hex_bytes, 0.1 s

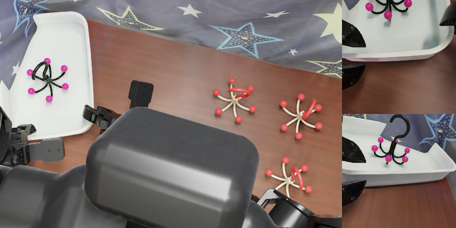R -207 1104 258, -62 65 45, 74 67 5, 31. L -370 1110 184, -3 94 34, 8 34 -94, 30. Camera 1179, 0 98 22, 100 0 0

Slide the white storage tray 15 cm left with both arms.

7FD7EF7E58087FE8139DB80B7F57EA7FF80D7FB9E1
